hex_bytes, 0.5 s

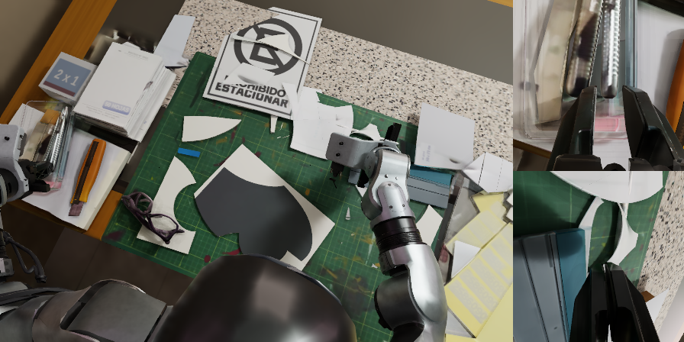R 223 681 254, 14 84 52, 24 -54 81, 0. L -394 665 212, 5 84 54, 100 -2 -7, 19. Camera 718, 0 96 29, 100 0 0

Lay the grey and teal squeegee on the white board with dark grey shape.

800800800800800800FFF7FC7ED8088017FE808C5B
